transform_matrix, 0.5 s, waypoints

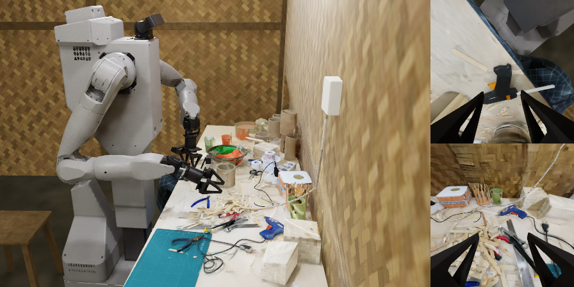R 449 -260 150, 93 -3 -37, -2 -100 4, 89. L 260 112 83, -6 -5 -100, -74 68 1, 67. Camera 582 -1752 883, -10 93 -34, 99 10 0
right matrix: 0.375 -0.020 0.927 0.449 0.026 -0.999 -0.032 -0.260 0.927 0.036 -0.374 0.150; gripper: 0.089
left matrix: -0.674 -0.737 -0.058 0.260 -0.735 0.676 -0.054 0.112 0.079 0.006 -0.997 0.083; gripper: 0.067

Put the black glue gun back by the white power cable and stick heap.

left matrix: -0.667 -0.743 -0.060 0.253 -0.741 0.669 -0.054 0.108 0.080 0.008 -0.997 0.022; gripper: 0.068
